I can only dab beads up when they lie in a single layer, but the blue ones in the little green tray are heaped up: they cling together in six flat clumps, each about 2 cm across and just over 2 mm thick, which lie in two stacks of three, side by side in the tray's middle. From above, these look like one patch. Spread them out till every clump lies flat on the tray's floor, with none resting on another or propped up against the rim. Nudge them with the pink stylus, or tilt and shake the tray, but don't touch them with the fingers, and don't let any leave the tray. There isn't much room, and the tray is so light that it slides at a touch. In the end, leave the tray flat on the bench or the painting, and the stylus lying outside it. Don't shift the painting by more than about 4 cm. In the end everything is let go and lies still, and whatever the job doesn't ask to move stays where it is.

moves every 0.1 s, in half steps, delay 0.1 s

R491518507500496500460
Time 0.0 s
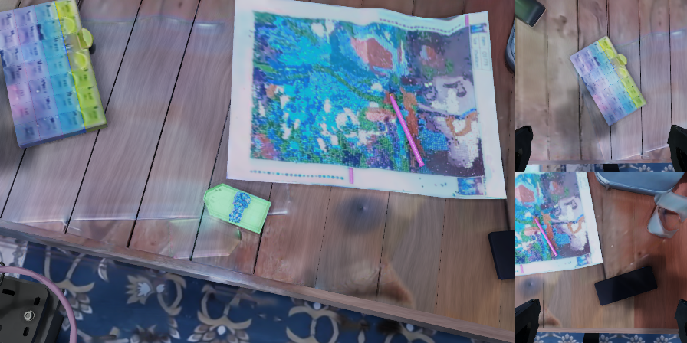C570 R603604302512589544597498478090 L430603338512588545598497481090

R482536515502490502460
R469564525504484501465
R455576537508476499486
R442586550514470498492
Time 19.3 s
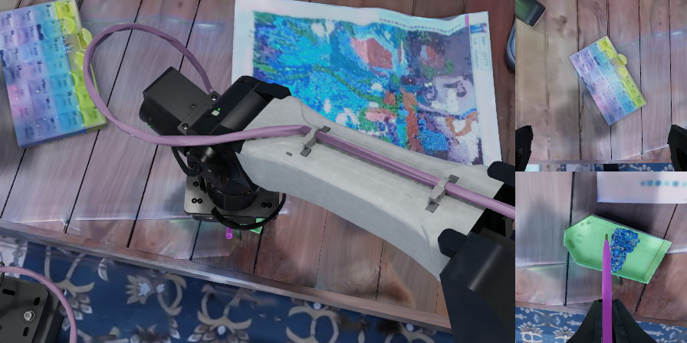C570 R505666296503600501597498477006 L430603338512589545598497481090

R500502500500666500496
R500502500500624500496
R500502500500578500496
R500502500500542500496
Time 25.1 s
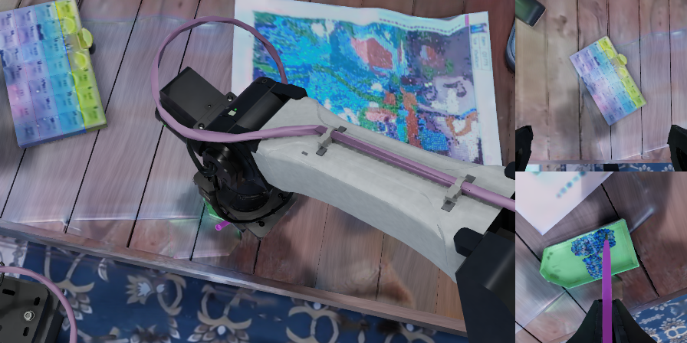C570 R509666296503600499574497433006 L430603338512589545598497481089

R492496503
R493496505
R493496505
R493496505
R493496505
R494496503
hold
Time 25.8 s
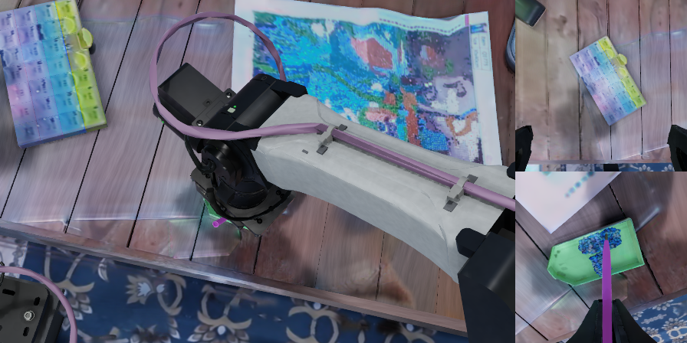C570 R508665297502600500574499433006 L430603338512589545598497481089

hold
R502504498
R502504498
R502504498
R502504498
R502504498
R500504498
R500504498
hold
hold
R502504500
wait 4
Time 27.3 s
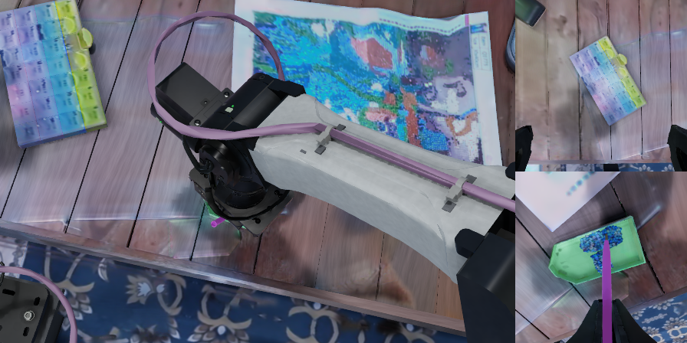C570 R508666296503600499574498433006 L430603338512589545598497481089

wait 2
R502504502
R502506500
R500506500
R500506500
R500508500
R500508502
R500508502
R500510500
R502510500
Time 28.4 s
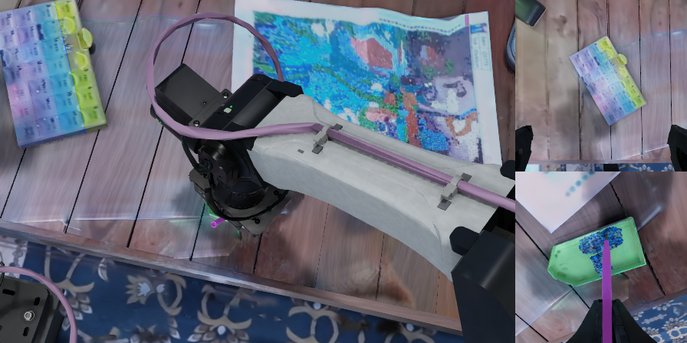C570 R507666296503600499574498433006 L430603338512589545598497481089

R502510500
R502512500
R504512497
R504512497
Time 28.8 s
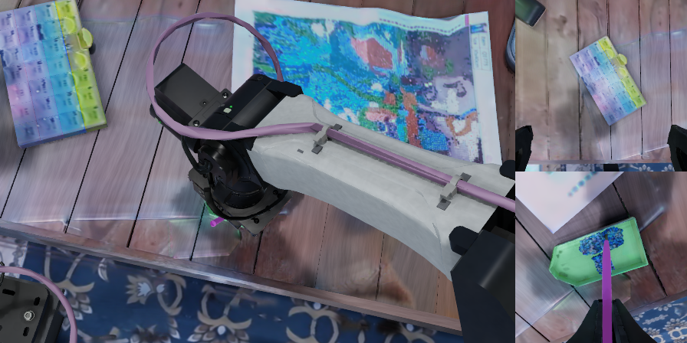C570 R507666297502600500574498433006 L430603338512589545598497481089

R504512497
R500500500
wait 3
R500500500500516500496
R500500500500532500496
R500500500500546500496
R500500500500552500496
R498498500500540502496
